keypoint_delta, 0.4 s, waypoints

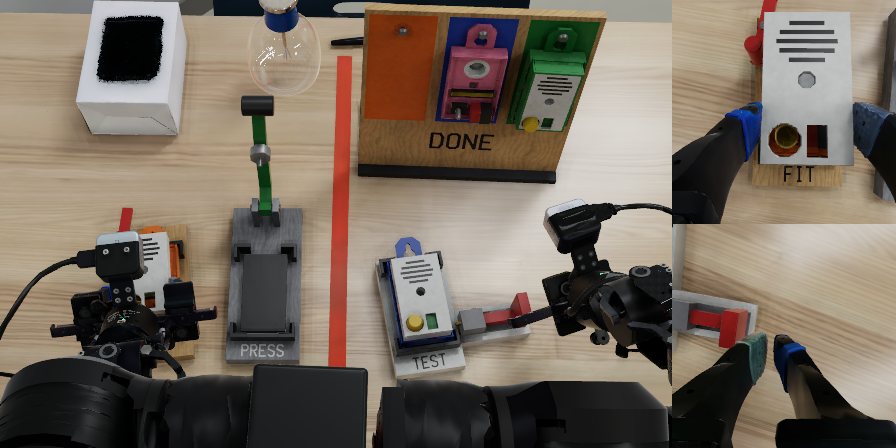R 242 925 347, -13 91 40, 95 -1 32, 3. L -211 930 353, -7 72 69, 99 -1 12, 54. Camera 1012, 0 91 42, 100 0 0

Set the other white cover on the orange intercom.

R500500500504500502495500499 L500504500460501496541500506
